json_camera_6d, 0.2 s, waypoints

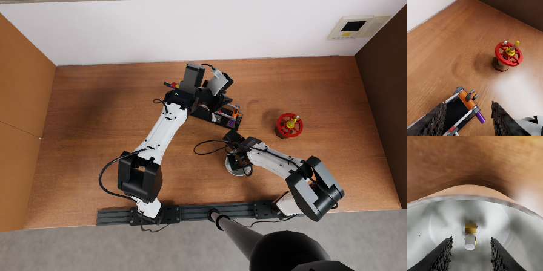R 152 123 932, 0 32 95, 95 -28 10, 34. L 86 -145 784, 79 -10 61, 46 75 -47, 40. Camera 949, 0 -31 -95
{"right": {"position": [0.152, 0.123, 0.932], "rotation": [-0.301, -0.905, 0.300, 0.954, -0.285, 0.097], "gripper": 0.034}, "left": {"position": [0.086, -0.145, 0.784], "rotation": [0.409, -0.653, -0.637, 0.464, 0.750, -0.471], "gripper": 0.040}}

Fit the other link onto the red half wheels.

{"right": {"position": [0.152, 0.125, 0.933], "rotation": [-0.301, -0.904, 0.305, 0.954, -0.283, 0.102], "gripper": 0.030}, "left": {"position": [0.086, -0.145, 0.784], "rotation": [0.409, -0.653, -0.637, 0.463, 0.751, -0.471], "gripper": 0.040}}
